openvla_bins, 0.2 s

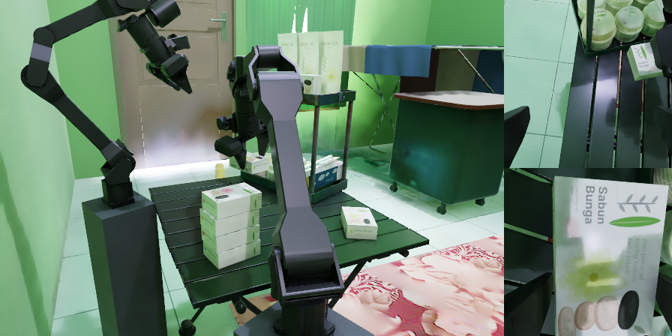R -1 -20 923, 7 84 53, 71 -41 57, 62. L -185 -211 928, 48 71 52, 50 27 -83, 85. Camera 373, 0 -95 -31

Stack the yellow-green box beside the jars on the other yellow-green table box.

141 120 88 129 137 131 165 128 128 128 128 128 128 255
